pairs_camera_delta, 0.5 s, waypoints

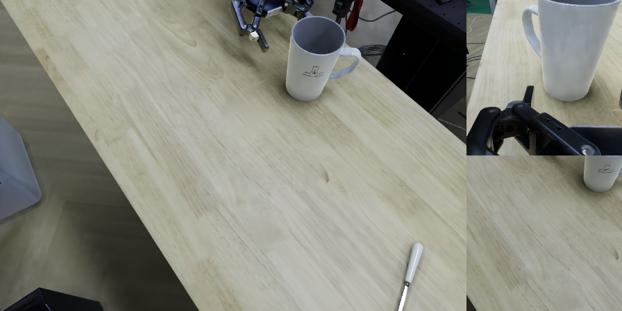R 101 -206 648, 43 90 -8, -89 40 -21, 88. Camera 535, 0 -45 -89

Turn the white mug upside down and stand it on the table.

position x=+32 y=+67 z=-4 rotation rx=+0.3 ry=-0.1 rz=+0.1 grip=+1
